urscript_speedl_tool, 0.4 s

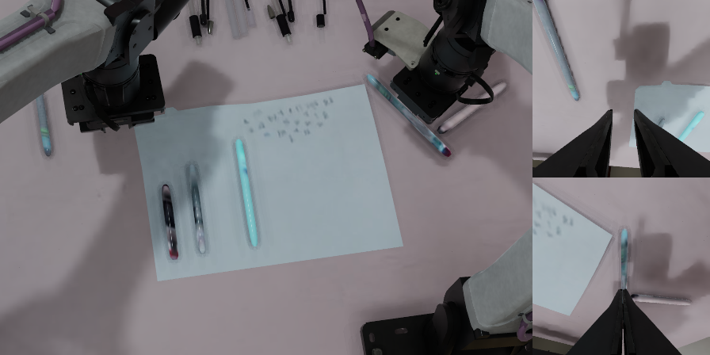R 287 801 336, 1 100 -1, 71 0 70, 0. L -79 796 293, -3 100 -6, 98 4 21, 27. Camera 851, 12 95 28, 99 -12 0

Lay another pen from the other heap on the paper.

speedl(in_tool([0.000, 0.000, 0.000, 0.00, 0.00, 0.00]), a=5) # right
rq_move(255) # right
speedl(in_tool([0.113, -0.166, 0.016, -0.05, 0.05, 0.00]), a=5) # left
rq_move(179) # left
